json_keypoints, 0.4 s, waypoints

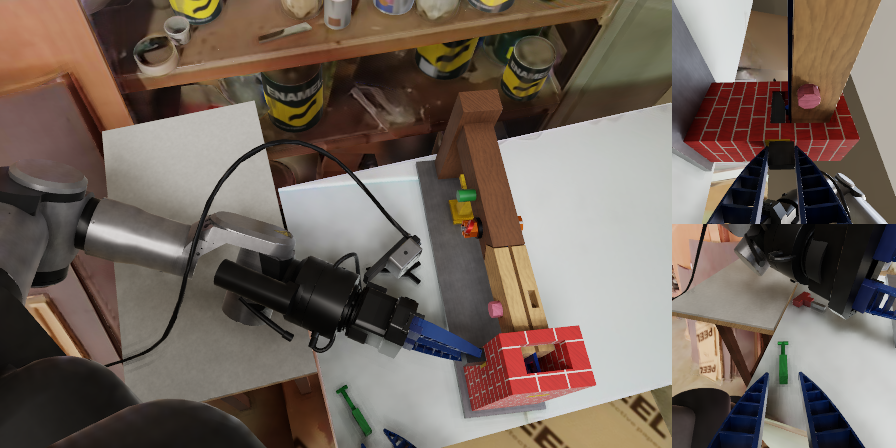R 205 -45 40, 23 88 -41, 97 -26 -1, 29. L 349 -50 107, 37 -93 -1, 2 0 100, 25. Camera 152 -21 775, 29 28 -91, 69 -72 0
{"right": {"points": [177.3, -151.4, 89.0, 181.1, -39.1, 40.4, 228.6, -51.7, 39.7]}, "left": {"points": [304.8, 62.0, 107.7, 349.5, -49.5, 129.5, 348.5, -49.6, 84.6]}}

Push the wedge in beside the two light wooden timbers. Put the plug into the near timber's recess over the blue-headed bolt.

{"right": {"points": [177.3, -151.8, 88.6, 180.6, -39.1, 40.4, 229.2, -52.1, 39.6]}, "left": {"points": [306.1, 60.9, 107.7, 350.9, -50.5, 117.1, 350.5, -50.5, 97.1]}}
